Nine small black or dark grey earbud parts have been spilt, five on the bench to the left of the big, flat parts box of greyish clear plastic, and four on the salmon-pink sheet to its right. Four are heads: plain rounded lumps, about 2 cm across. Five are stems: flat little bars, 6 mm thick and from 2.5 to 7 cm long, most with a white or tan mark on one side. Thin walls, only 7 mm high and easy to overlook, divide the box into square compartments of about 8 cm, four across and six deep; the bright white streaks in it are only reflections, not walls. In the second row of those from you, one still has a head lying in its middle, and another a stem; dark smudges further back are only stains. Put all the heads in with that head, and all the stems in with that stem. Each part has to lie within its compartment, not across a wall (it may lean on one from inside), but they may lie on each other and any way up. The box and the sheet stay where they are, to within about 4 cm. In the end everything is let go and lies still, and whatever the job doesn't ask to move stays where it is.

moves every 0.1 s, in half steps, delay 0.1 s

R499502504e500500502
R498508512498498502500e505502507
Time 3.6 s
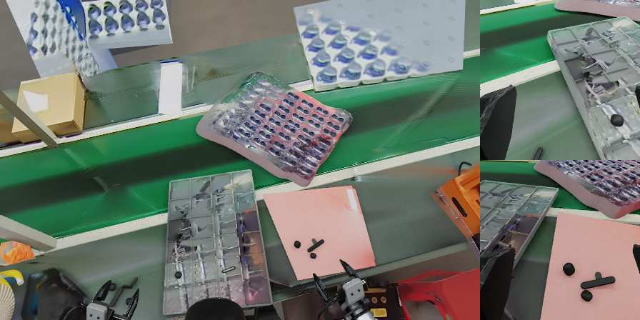C564 R556728283458529586590502543080e547735216 L416731271525526593597496475080e440739207

R494518527497494505500e511502517
R490530542493490505500e519502527
R484540553488486504500e522502535
R477554560484484501500e525500541
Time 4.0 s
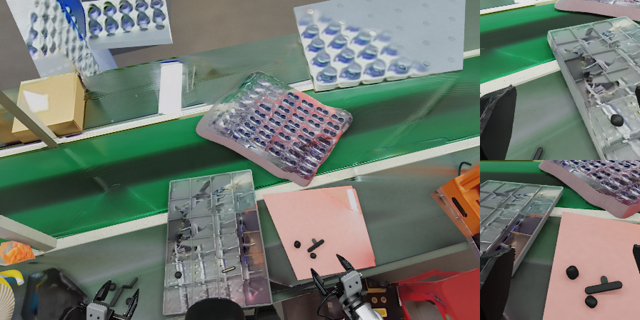C564 R555731288453530583588507547080e549735219 L416731271525526593597496475080e440739207

R468566564479482497500e526498547
R462576565477480494500e524496551
R459584561472478488500e525494555
R460592553471476480500e525490555
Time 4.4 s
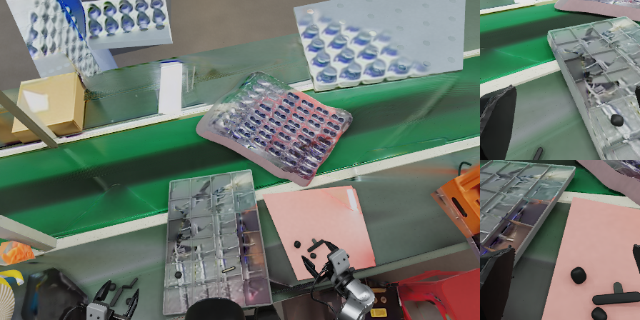C564 R550742299446540574583512555080e553735227 L416731271525526593597496475080e440739207

R464596542469478472500e523488553
R471596533471478468500e518486550
R481592523472480464500e516484548
R494584515476480461500e515484544
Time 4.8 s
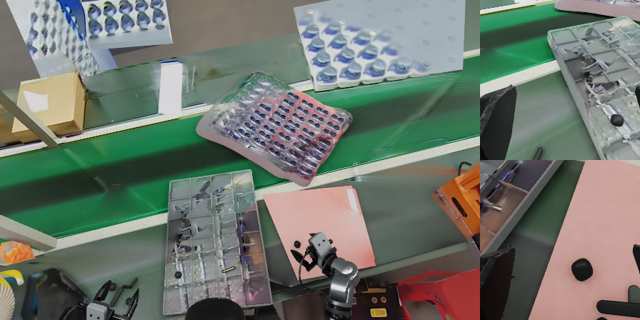C564 R544761307446564555576510564080e557732237 L416731271525526593597496475080e440739207

R504572510480484463500e512484537
R511556506485486466500e509486531
R513540506490490473500e508488523
R511522506495492481500e504492515
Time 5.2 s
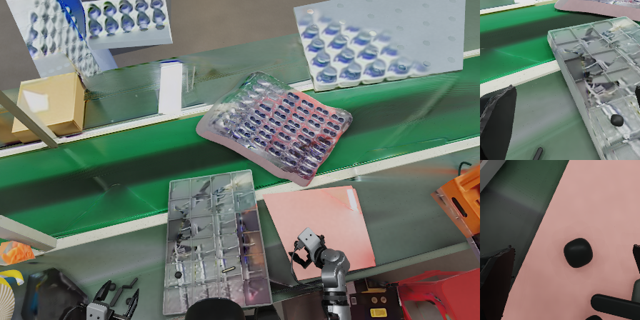C564 R544771307454578542572504569080e559730242 L416731271525526593597496475080e440739207

R507506507500496490500e504496510
R506496509503498495500
R504490512
R504490510
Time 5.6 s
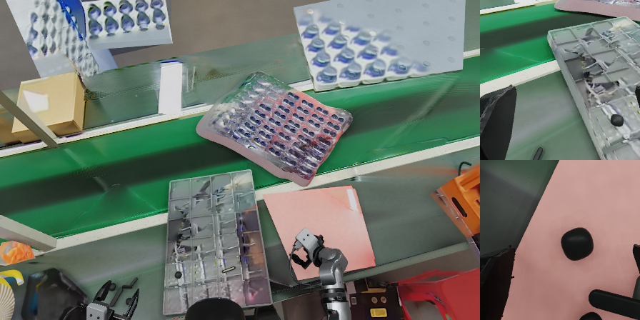C564 R545774306457582539570503571080e559729243 L416731271525526593597496475080e440739207

R502490512
R502490512
R502490510
R503494506
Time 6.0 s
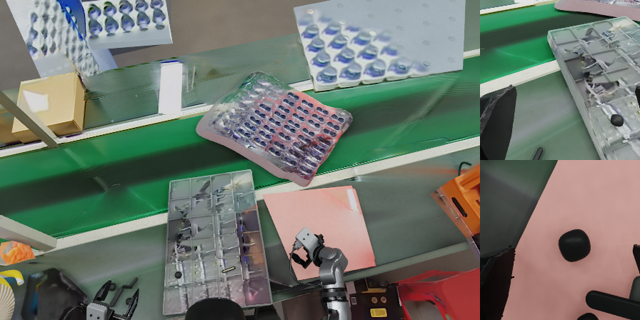C564 R545774307458582540570502571080e559729244 L416731271525526593597496475080e440739207

R503496504
R503496504
hold
hold
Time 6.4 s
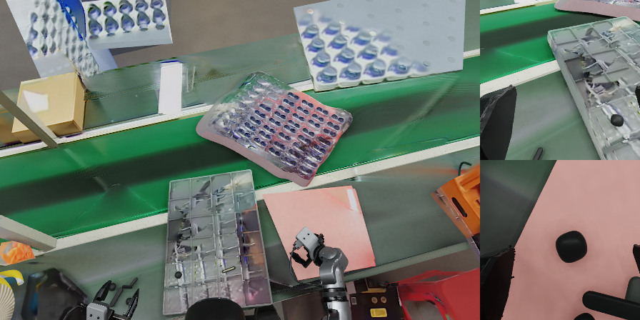C564 R545773307458581540570501571080e559729244 L416731271525526593597496475080e440739207

hold
hold
R498504500500496500462
R496508503500494500462
R494512503500490500475
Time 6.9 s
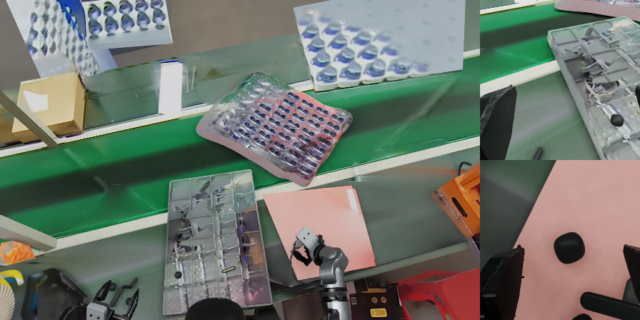C564 R546773308458581541570500572058e559729244 L416731271525526593597496475080e440739207

R492514499498488500494
R493512497498492500500
R496510499498492500500
R494512499498492500500
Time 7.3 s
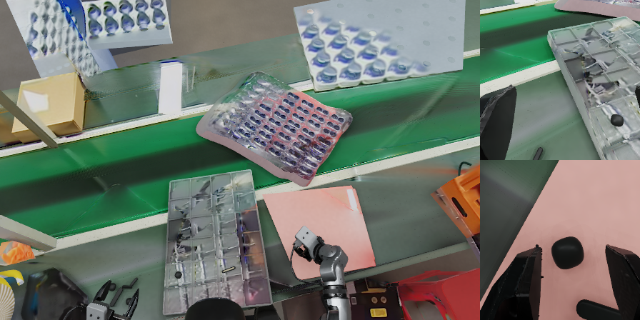C564 R545774309456581539566500575042e559729246 L416731271525526593597496475080e440739207

R492514499498490500500
R494514499498488500500
R494512499498492500500
R495514497
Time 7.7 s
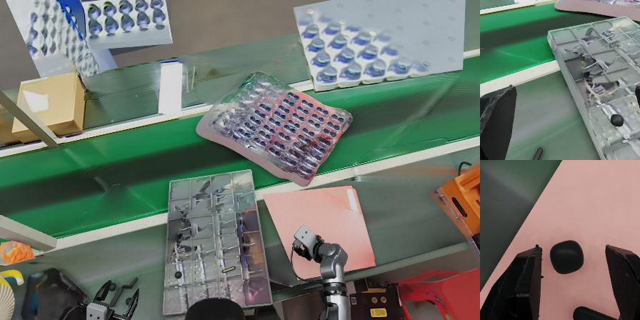C564 R544776309454581537562500579042e559729247 L416731271525526593597496475080e440739207

R497514496
R495516497
R493516497
R493516497
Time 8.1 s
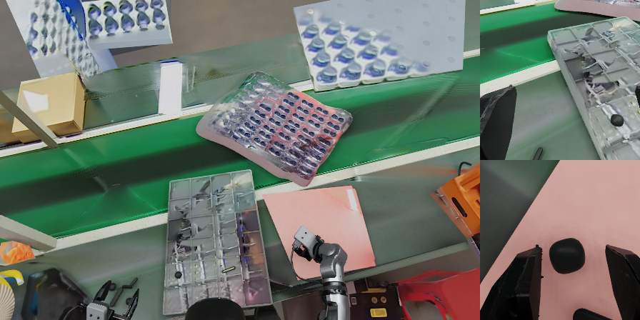C564 R545778309454581536561500579042e558729247 L416731271525526593597496475080e440739207

R495512497
R495512497
R495512497
R493514497
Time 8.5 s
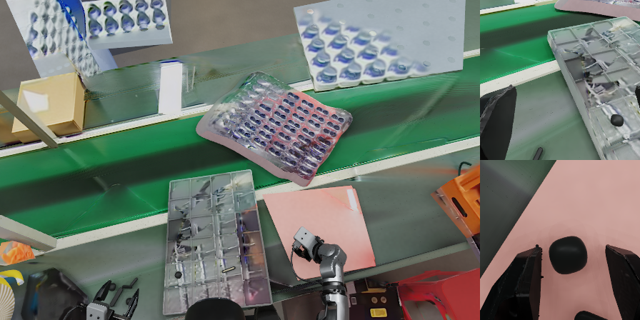C564 R545779309454581536562500579042e558730248 L416731271525526593597496475080e440739207

R493516497
R493516497
R500500500500500500500
R500500500
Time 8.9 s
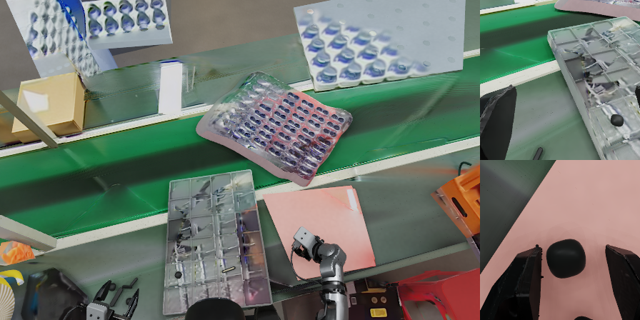C564 R544780310453580537561499579042e558730248 L416731271525526593597496475080e440739207

hold
hold
R498500498
R498496498
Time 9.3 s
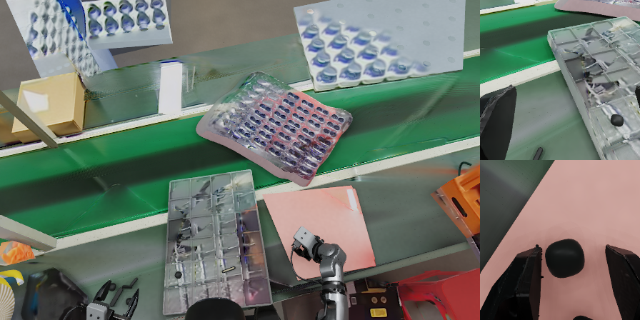C564 R545779310454581537561499579042e558730248 L416731271525526593597496475080e440739207

R498496498500498500460
R500500498500500502460
R500502498500500502473
R500502498500500502478
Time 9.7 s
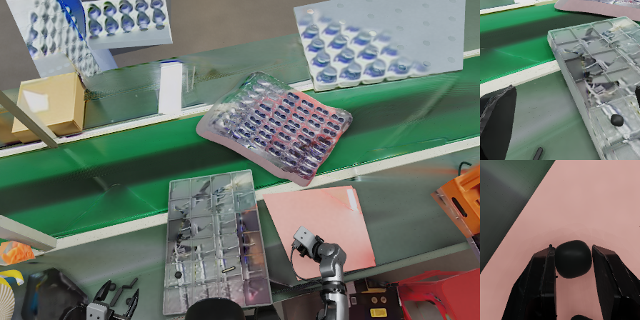C564 R545779310454581537561498579024e558730248 L416731271525526593597496475080e440739207

R497502496498500500478
R498502498498500500478
R500466498500504498490
R500430498499506494490
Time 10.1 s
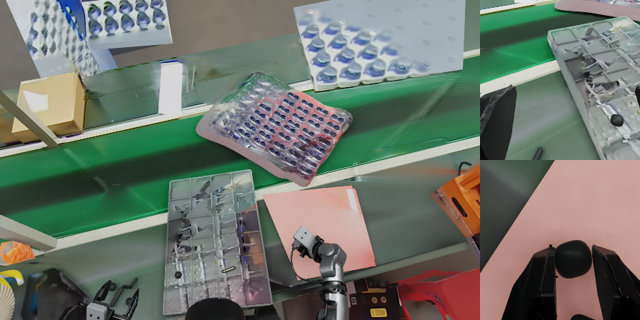C564 R545779310455581537561498579024e558729248 L416731271525526593597496475080e440739207

R470406501502512489490
R436404504504516487490
R445440501503514491490
R473474496499508494490
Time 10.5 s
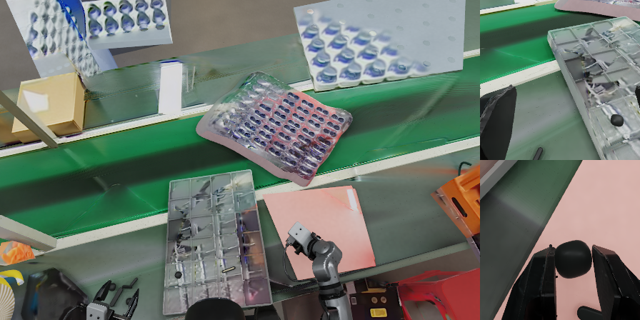C564 R539764310461583541565494575024e560727247 L416731271525526593597496475080e440739207

hold
hold
hold
R503498504
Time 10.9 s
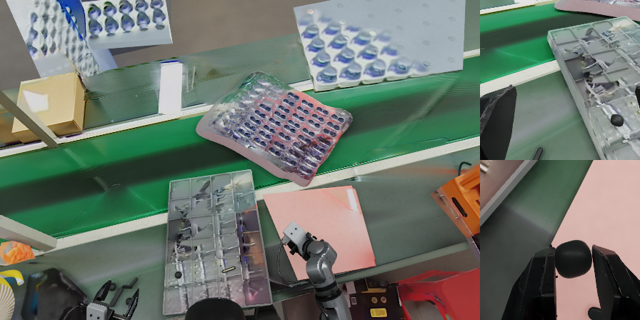C564 R537763309463584540567494574024e560728248 L416731271525526593597496475080e440739207

hold
hold
hold
hold
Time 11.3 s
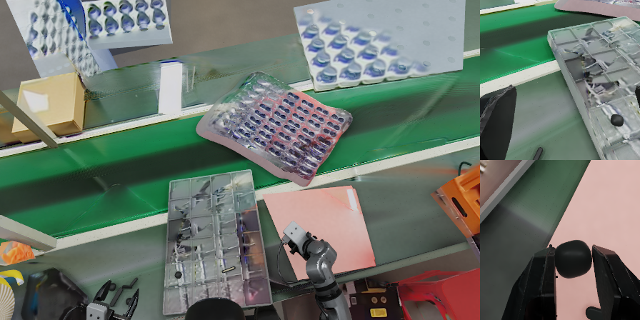C564 R537763310464584541567493574024e560728249 L416731271525526593597496475080e440739207

hold
R490504502500498502490e496504503
R462512504497492509490e486510512
R422524508494484515490e470518527
R380534507489474522490e454524542
R340538499485464523490e437526552
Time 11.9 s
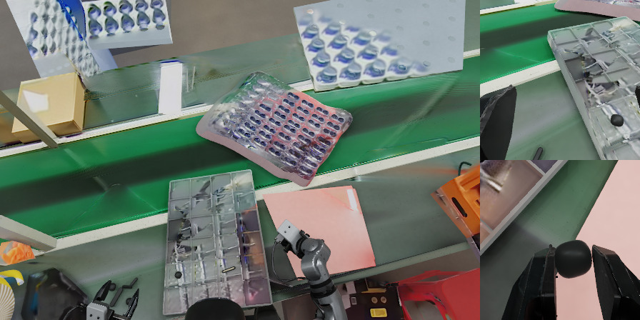C564 R525765312454581536562500579024e554730253 L416731271525526593597496475080e440739207

R310534488485452523490e423522561
R289524471487442518490e411514565
R284516451492434511490e402502562
R287506432497430505490e396492559
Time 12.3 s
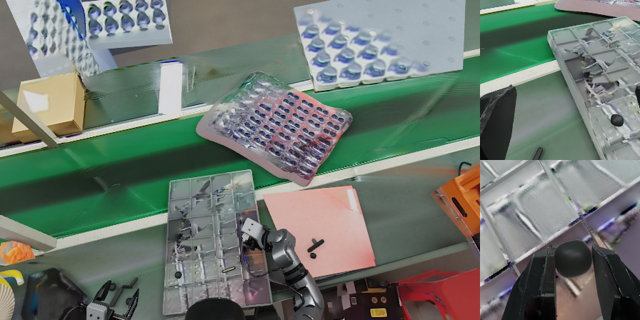C564 R494768310437576518538510592024e542733262 L416731271525526593597496475080e440739207

R306502415504428497490e396482549
R334500409507430491490e399474538
R364500408510434488490e409470527
R398502417514444486490e422470518
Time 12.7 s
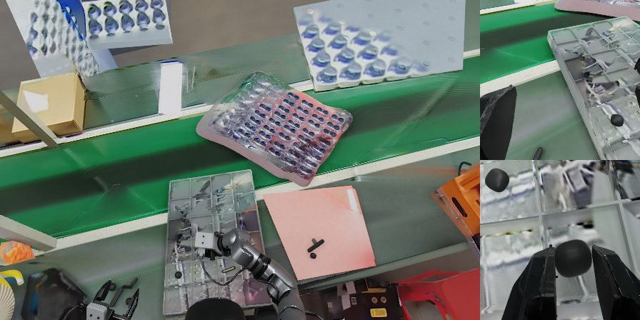C564 R458766296437577491493506600024e523729271 L416731271525526593597496475080e440739207

R431504434514456488490e443476509
R458504454509472491490e462484504
R480504475501486496490e480492501
R492500487500494498490
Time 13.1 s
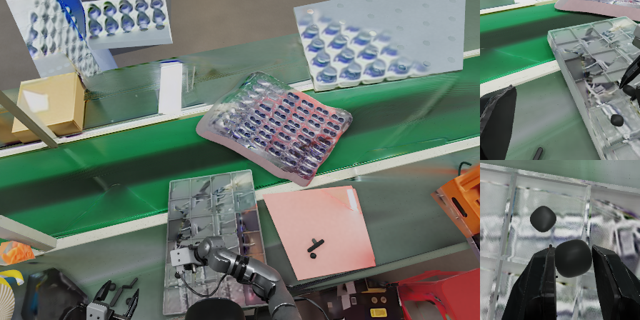C564 R450767289444581486475500597024e515726273 L416731271525526593597496475080e440739207

R493498491
R493496491
R493496491
R493496491
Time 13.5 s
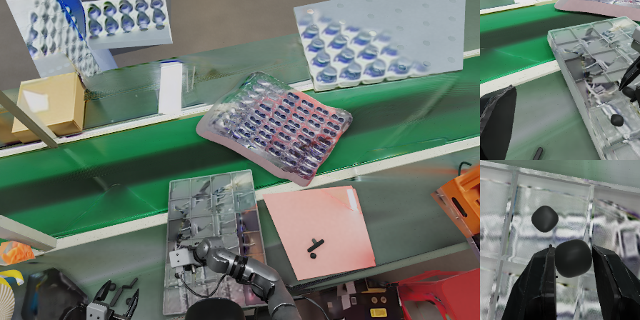C564 R450767289445582486474500597024e514726273 L416731271525526593597496475080e440739207

R495496493
R495498495
hold
hold
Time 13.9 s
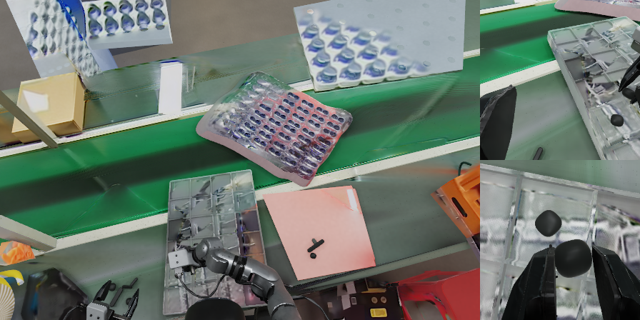C564 R449767288444582485474500596024e514726273 L416731271525526593597496475080e440739207

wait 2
R495516493
R490532485
R492540487
R499540496
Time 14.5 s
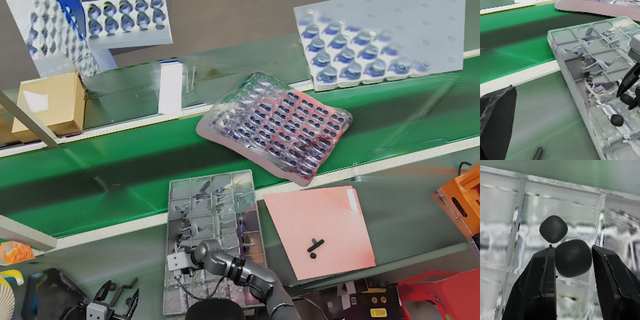C564 R448770286444581484473501596024e513726272 L416731271525526593597496475080e440739207

R503530504
R500520502
R500512502502500500514
R502506500502500500509
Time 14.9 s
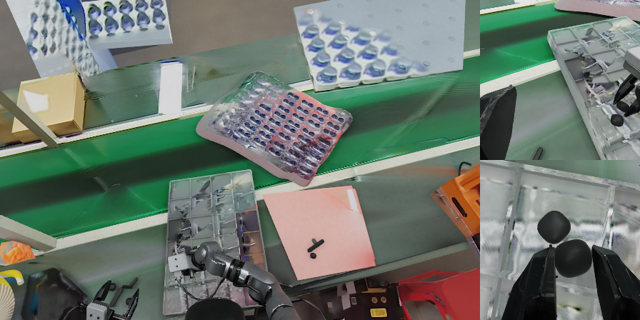C564 R447774286444581484474501596024e512727271 L416731271525526593597496475080e440739207

R502504500502500500507
R502504500
R502504502
R502504502
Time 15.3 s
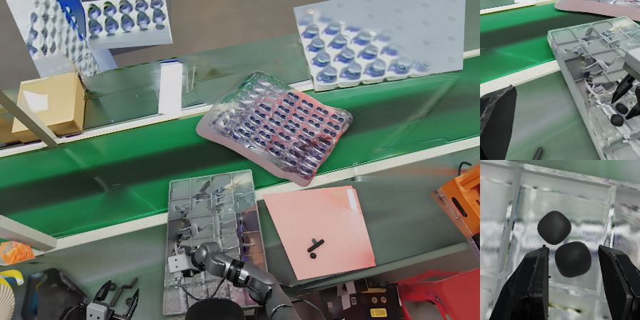C564 R447774286444581484474501596033e512728271 L416731271525526593597496475080e440739207

R502466502499502508500
R500428500498506514500
R527404504496512529505
R551400504494516537505
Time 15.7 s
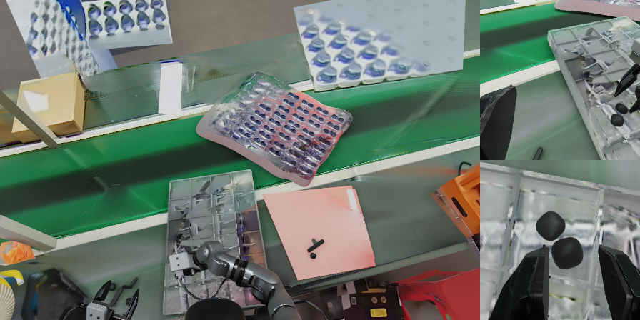C564 R449768287440579486476498597033e516728271 L416731271525526593597496475080e440739207

R580400510495516543500
R582390507497514547500
R591390510498514549500
R593390512498516549500
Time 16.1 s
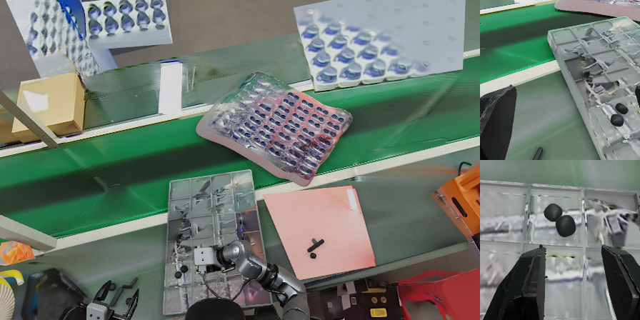C564 R463754288423563491487498599037e533732267 L416731271525526593597496475080e440739207

R558420511501510534500
R523452506503502520500
R500480502501498508500
R500492500
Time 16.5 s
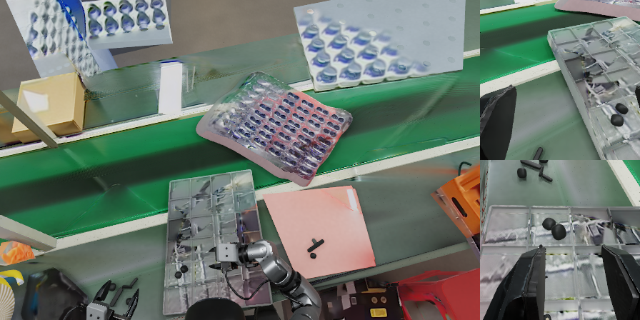C564 R472743290413549496493496600037e542734261 L416731271525526593597496475080e440739207

R502496500
R502496500
hold
hold
